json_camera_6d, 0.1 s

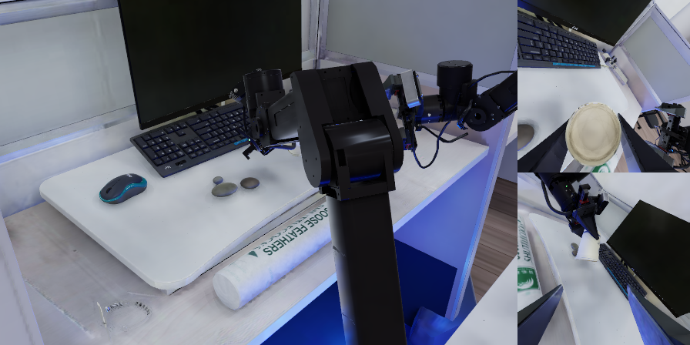R 222 -116 987, -99 9 7, -6 -90 43, 87. L 51 -96 953, 18 -12 98, 73 -64 -22, 57. Camera 516, 0 -87 -49
{"right": {"position": [0.222, -0.116, 0.987], "rotation": [-0.101, -0.428, -0.898, -0.056, -0.899, 0.435], "gripper": 0.087}, "left": {"position": [0.051, -0.096, 0.953], "rotation": [-0.655, -0.755, 0.027, 0.733, -0.644, -0.218], "gripper": 0.057}}

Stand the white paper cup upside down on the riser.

{"right": {"position": [0.248, -0.103, 0.997], "rotation": [-0.138, -0.684, -0.716, -0.081, -0.713, 0.697], "gripper": 0.088}, "left": {"position": [0.058, -0.086, 0.967], "rotation": [-0.447, -0.889, 0.096, 0.882, -0.456, -0.119], "gripper": 0.055}}
